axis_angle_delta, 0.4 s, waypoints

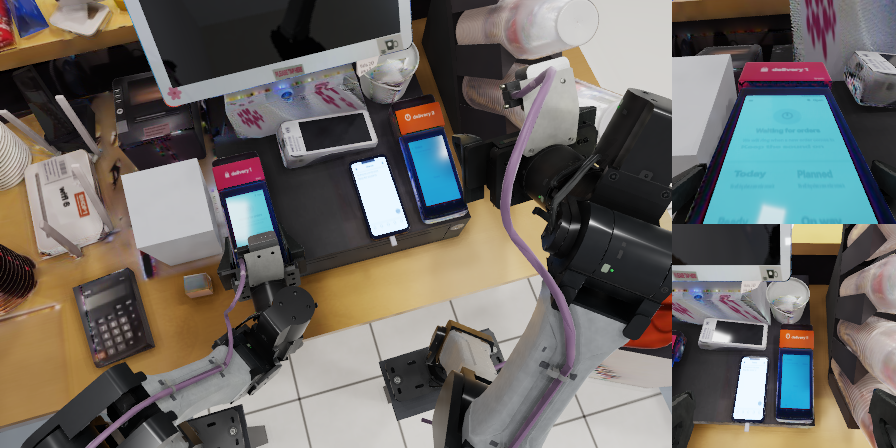R 203 -280 460, 82 2 -57, 2 -100 0, 89. L 272 23 156, 99 1 -17, 1 -100 -5, 82. Camera -26 -26 963, 33 -10 -94, -28 -96 0

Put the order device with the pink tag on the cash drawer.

right position: 0.0 0.0 0.0; gripper: 9.0
left position: 2.3 -0.9 -2.3; rotation: -0.40 0.87 -0.29 4.8; gripper: 7.9
